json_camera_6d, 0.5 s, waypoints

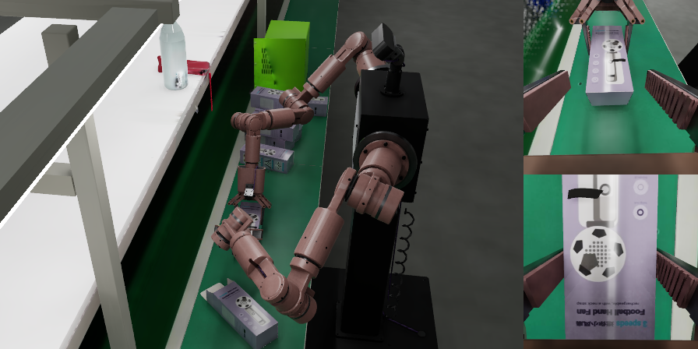R -42 160 1937, -5 97 22, -99 -8 10, 77. L -60 172 1793, 12 2 99, 99 8 -13, 80. Camera 1291, 0 -83 -56
{"right": {"position": [-0.042, 0.160, 1.937], "rotation": [-0.112, 0.212, -0.971, -0.992, -0.075, 0.098], "gripper": 0.077}, "left": {"position": [-0.060, 0.172, 1.793], "rotation": [0.083, -0.997, 0.007, 0.989, 0.081, -0.125], "gripper": 0.080}}

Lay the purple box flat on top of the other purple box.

{"right": {"position": [-0.043, 0.157, 1.935], "rotation": [-0.118, 0.213, -0.970, -0.992, -0.077, 0.104], "gripper": 0.073}, "left": {"position": [-0.060, 0.172, 1.793], "rotation": [0.085, -0.996, 0.007, 0.989, 0.083, -0.125], "gripper": 0.081}}
